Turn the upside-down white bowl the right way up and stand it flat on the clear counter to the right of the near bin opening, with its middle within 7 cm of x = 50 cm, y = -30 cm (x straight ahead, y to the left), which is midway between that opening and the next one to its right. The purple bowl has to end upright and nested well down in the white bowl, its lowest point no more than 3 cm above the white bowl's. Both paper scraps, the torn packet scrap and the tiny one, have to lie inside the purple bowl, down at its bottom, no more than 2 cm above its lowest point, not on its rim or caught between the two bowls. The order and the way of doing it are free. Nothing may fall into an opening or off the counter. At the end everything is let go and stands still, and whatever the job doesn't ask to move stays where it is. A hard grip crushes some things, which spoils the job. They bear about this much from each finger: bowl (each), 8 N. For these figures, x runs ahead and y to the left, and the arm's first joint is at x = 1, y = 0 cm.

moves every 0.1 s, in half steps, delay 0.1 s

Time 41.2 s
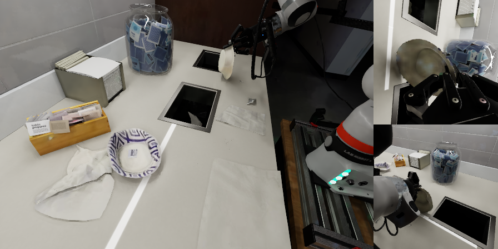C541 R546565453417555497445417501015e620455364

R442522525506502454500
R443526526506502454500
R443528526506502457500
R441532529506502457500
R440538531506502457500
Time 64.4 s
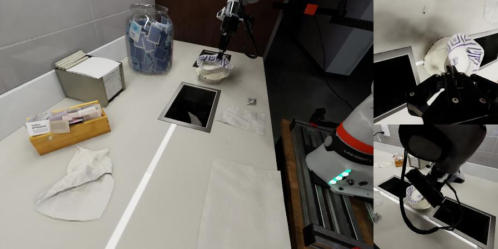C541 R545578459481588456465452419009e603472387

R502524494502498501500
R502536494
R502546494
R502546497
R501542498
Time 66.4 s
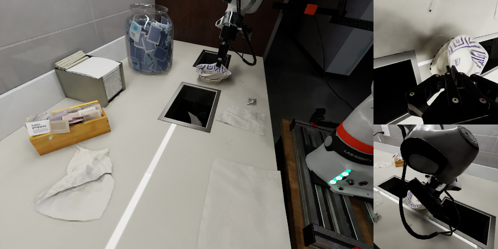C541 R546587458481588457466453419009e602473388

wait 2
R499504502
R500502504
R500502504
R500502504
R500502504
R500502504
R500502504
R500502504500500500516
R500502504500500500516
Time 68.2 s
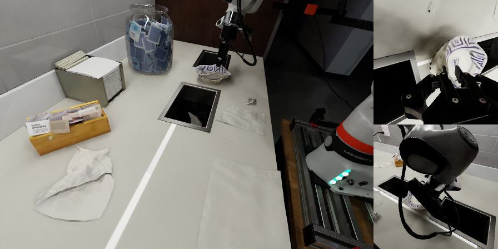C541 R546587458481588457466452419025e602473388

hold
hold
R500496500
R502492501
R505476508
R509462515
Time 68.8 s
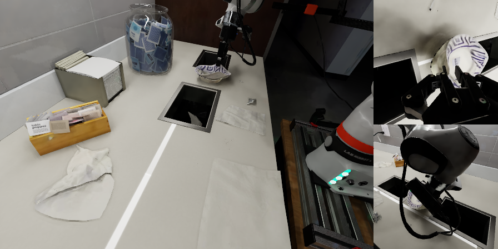C541 R545586459480588457466453419025e602473388

R515436524
R524416529498500496500
R547422516509514487500
R568434498519530477500
R586458469529544469500
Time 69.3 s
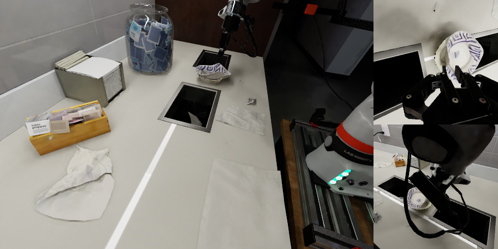C541 R548577466480590461463456418025e603472387

R594476446536552466500
R596490424539556465500
R599496411539556465500
R600518410535550470500
R599538411532544475500
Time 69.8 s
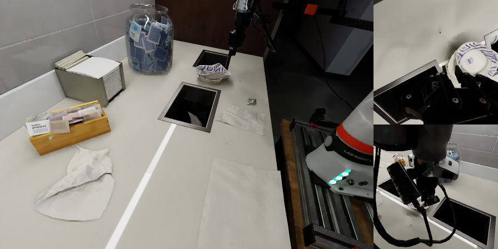C541 R562574464492599487433485427025e609460372

R585556422522532483500
R572564432514520490500
R549554448508512495500
R536540462505506496500
R523518472504504498500
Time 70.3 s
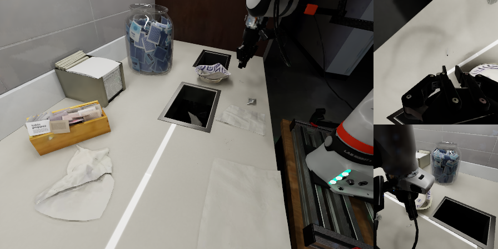C541 R574585455499600498422498438025e614456364

R514506478
R509498482
R509496482
R509496482
R509496482
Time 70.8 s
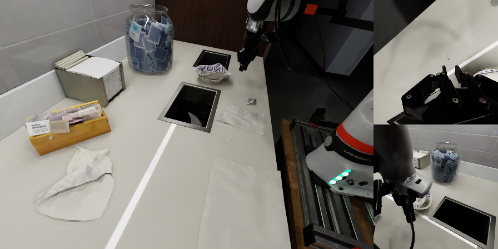C541 R575587454499600499421499438025e614455363

R509496482
R505494484
R502496489
R499496494
hold
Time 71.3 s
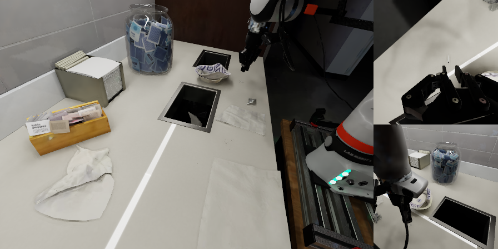C541 R577586452500600500421500439025e616455362

hold
R498504503
R498504503
R498504503
R500504504
R500504504
R500504504
R500504504
R502516501500504500500
R504526498500506500500
R505542492500508500500
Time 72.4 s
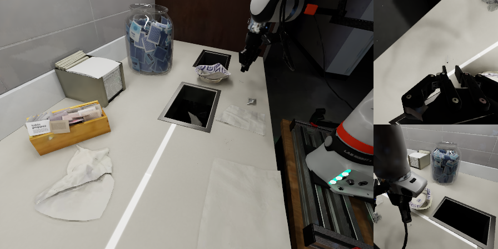C541 R576587451500600500420500440025e615455361

R506552487498510499500
R503552488498508499500
R500546493
R498536496
R497528498
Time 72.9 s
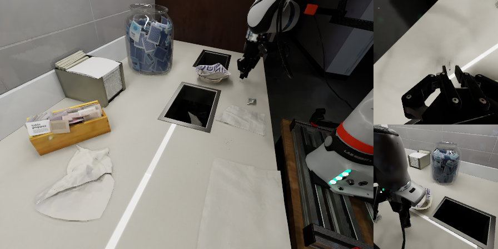C541 R577595450502600500418502443025e613456365

R497520498
R497516498
R498512496
R498510496
R498508496
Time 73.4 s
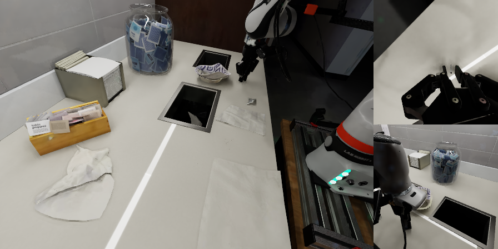C541 R577599450502600500418502443025e611458367

R498506496
R498504496
R498504496
R498502496
R498502496
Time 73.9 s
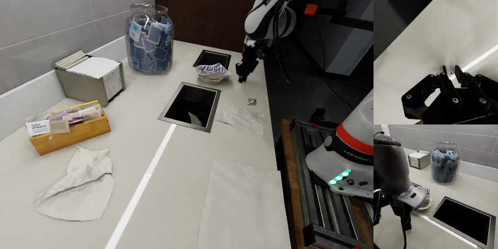C541 R577600450502600500417502444025e610458368

hold
hold
hold
hold
hold
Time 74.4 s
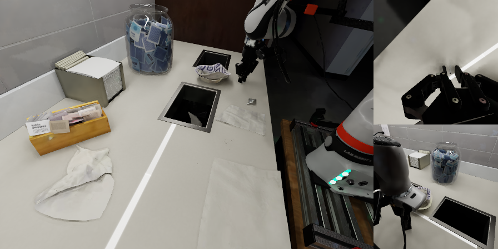C541 R577600450501600500417501444025e610458368

hold
hold
hold
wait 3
R502502501500500500476
R501500503500500500476
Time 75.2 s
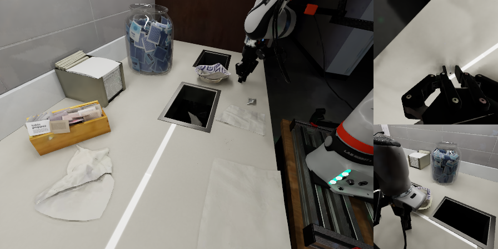C541 R577600450501600500418501443024e610458368

R501500503500500500479
R506498506500500500490
R503480507
R498460506
R487424506
R476388504
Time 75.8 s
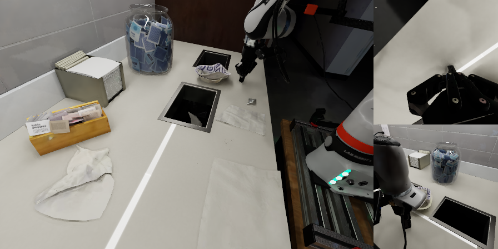C541 R576599450500600500418500443003e611457367

R444370498501494498498
R416364494501490498498
R380396488500482496498
R358430485499476494498
R357462490500476493498
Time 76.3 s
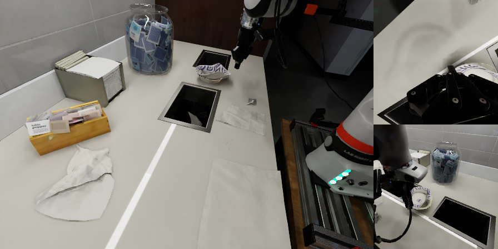C541 R562581448497600500423498436003e614454360

R365482497500476493498
R388492505500482493498
R405494511501484491498
R431492515500490493498
R448490519500492493498
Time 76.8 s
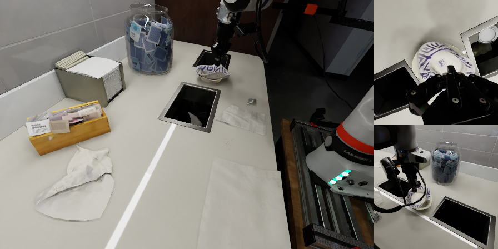C541 R540580443497600500434498424003e607456361

R471486519500496493498
R485486519500498493498
R493484519500500493498
R496484517500500493498
R496484517500500493498
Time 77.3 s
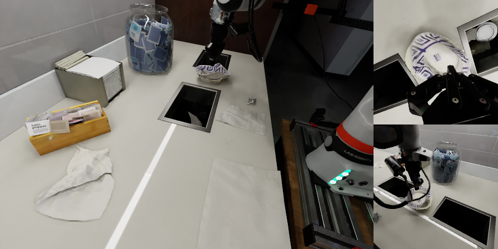C541 R535580443497600500436498423003e604458363

R498484515500500493498
R498486515502500494498
R498492511
R500498507
hold
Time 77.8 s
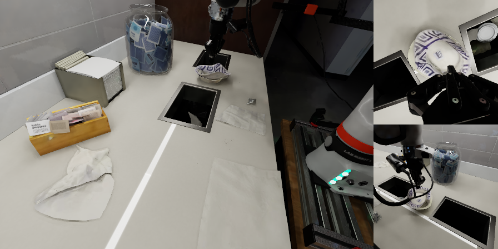C541 R534578445500600500437500422003e604458364

hold
hold
hold
hold
hold
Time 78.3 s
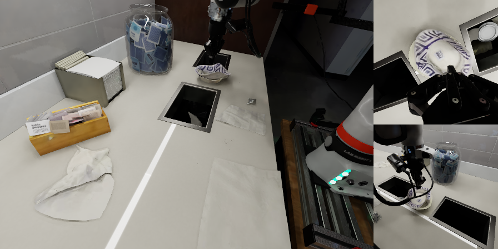C541 R534578446501600500436500423003e603459364

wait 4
R499514497
R500530496
R499552494
R499570494
R496574495
R495572497
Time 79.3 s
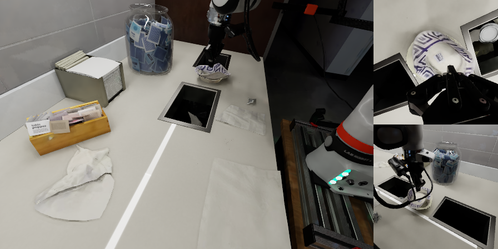C541 R535584445502600499437501423003e601460365

R494556498
R494540498
R494524498
R494512498
R495508497
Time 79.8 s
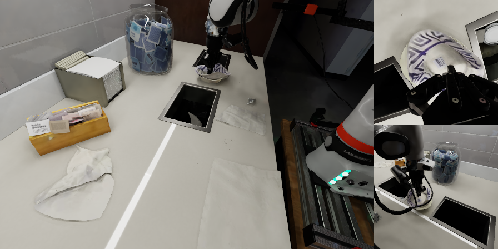C541 R535592445503600499437501423003e598462368

R495506497
R495506497
R495506497
R496506495
R497506493
R497504493
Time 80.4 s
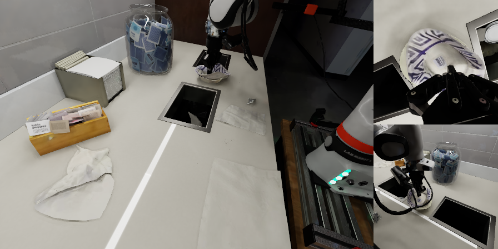C541 R535592445501600500436501423003e598463368

R498500496
hold
hold
hold
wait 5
R502496501500500500522
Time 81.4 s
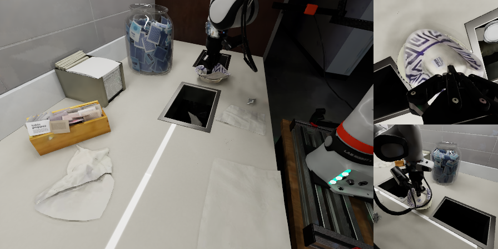C541 R534593445500600500436501423003e598462368

R502494501500500500522
R502476501500500500519
R503460499498500499509
R503426499
R507398497
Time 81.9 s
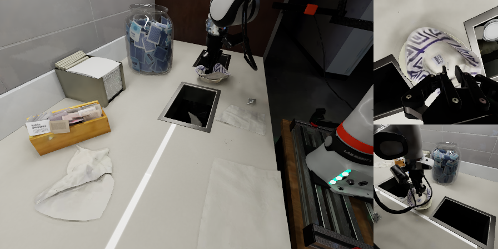C541 R534591445499600501436501423025e599462368

R501378503
R497370508
R494386513
R495406516
R496438517499500494500
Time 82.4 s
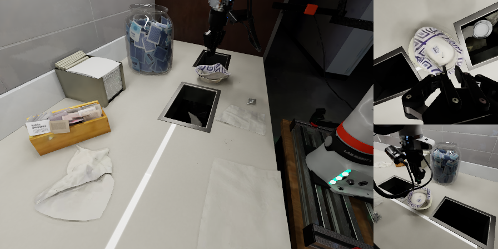C541 R532568445497600500436499423025e606457361

R499460516500500493500
R503480514500500493500
R507492512498500492500
R508498510498500492500
R508500510498500492500
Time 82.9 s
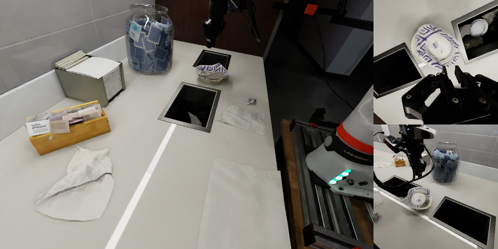C541 R530561446497600500437498423025e607456360

R508500510500500493500
R507500512500500493500
R507500512500500493500
R502502511
R501504510
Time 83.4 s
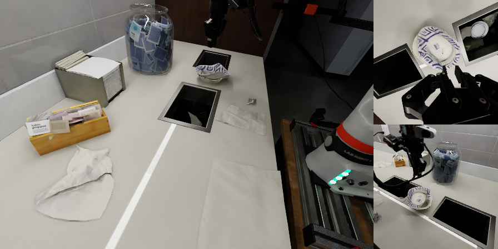C541 R531561446499600500437499422025e607456360

R498506506
R498504503
hold
hold
R500498496
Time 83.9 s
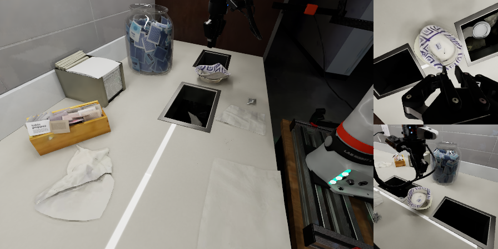C541 R531562448501600500437500422025e606457361

R500498496
R500498496
R500498496
R500498496
R500498496
R502498497
hold
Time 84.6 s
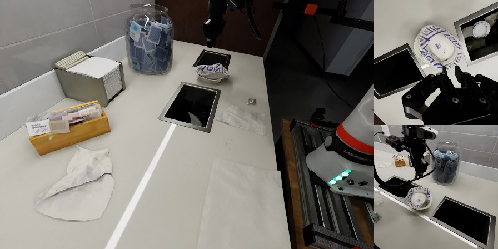C541 R531561447501600500437500423025e606457361

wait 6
R502502497
R502502497
hold
hold
hold
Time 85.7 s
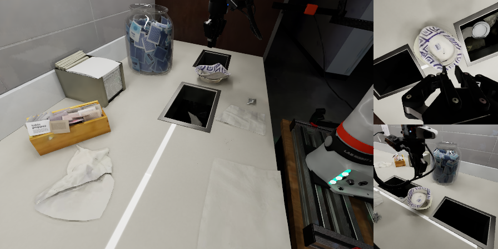C541 R531561447501600500437500423025e606457361

done
